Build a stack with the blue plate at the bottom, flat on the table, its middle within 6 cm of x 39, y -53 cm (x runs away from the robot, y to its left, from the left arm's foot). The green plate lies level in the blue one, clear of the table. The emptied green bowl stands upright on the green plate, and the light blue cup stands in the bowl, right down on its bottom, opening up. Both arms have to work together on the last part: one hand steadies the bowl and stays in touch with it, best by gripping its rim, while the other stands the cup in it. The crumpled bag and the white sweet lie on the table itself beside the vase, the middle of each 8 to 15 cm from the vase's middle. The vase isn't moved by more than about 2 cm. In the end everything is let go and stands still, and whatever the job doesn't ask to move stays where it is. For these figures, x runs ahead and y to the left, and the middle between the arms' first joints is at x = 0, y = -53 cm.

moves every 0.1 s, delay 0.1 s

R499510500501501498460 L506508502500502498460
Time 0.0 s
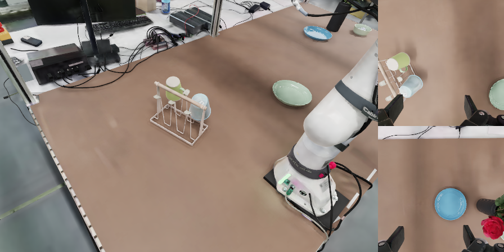C548 R728569653493599511576498565088e800528549 L536579474500600501583499556088e603526375

R497521501501502496460 L513517504501504497460
R494541502502504492460 L526533509501507493460
R492557504504506489460 L538546514502511491460
R489575504505508485465 L549560516503514488462
R488585503506509483475 L556568517503516487473
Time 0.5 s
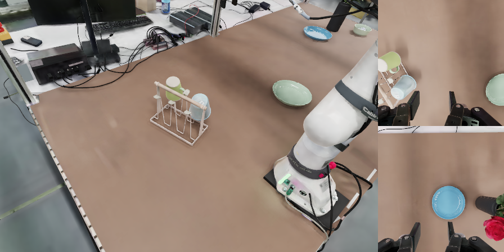C548 R726583653502599512578491562029e797529550 L544590477508600501587493550032e604526376

R488590502506510482491 L560572516503517486487
R488591502507510482500 L561573515503517486500
R490590502507509483500 L561572515504516486500
R490588503507509483500 L560572515504516486500
R492587502508509484500 L560572513504515487500
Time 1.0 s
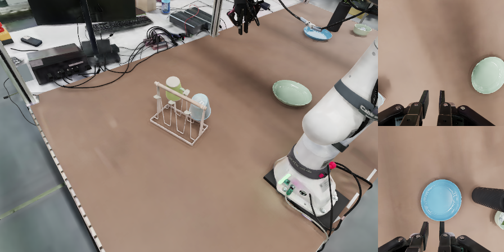C548 R722618653526595515580470551020e786534555 L566618483525597500592476531019e604526378

R493587501508508484500 L560572512505515487500
R494587499509507485500 L561572511505514488500
R495587498509506485500 L561572510506514488500
R496583497509504486500 L561572509505513488500
R497580497509504487500 L562572508505513487500
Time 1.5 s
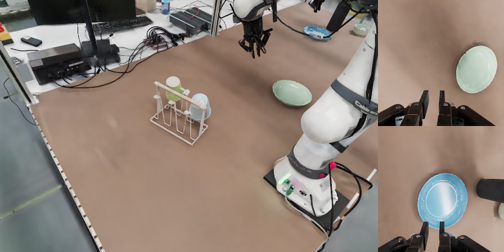C548 R720653650545587518577452541020e771544562 L589645486540592499591460513019e602529387

R497567499508503489500 L560569508505513488500
R497556502508502490500 L557567508505512488500
R496538506507501492500 L550559508504510490500
R496525509507501494500 L543551507504509491500
R496511510506500497500 L532538507503507493500
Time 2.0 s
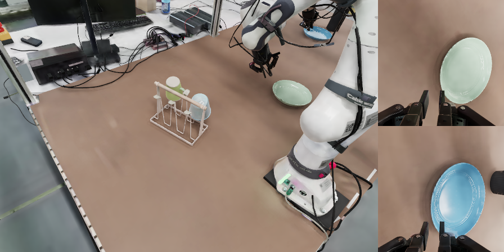C548 R720677646555581520572441537020e760554565 L610670487552585496585448499019e598534400

R497501511506500498500 L524527507503505494500
R497495511505500499500 L515513509503503496500
R497492510505499499500 L508504510503501497500
R498493509505499499500 L505499510503500498500
R498494508504499499500 L504498509503500499500
